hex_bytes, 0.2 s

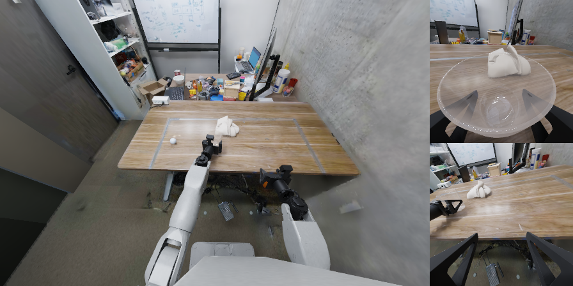R 282 612 305, -9 37 92, 99 17 3, 89. L 1 666 551, 34 21 92, 94 -8 -33, 82. Camera 715, 0 78 63, 100 0 0

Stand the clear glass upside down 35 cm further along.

8437008BB8C87F69AD0368448537DE7C882A64D8A5
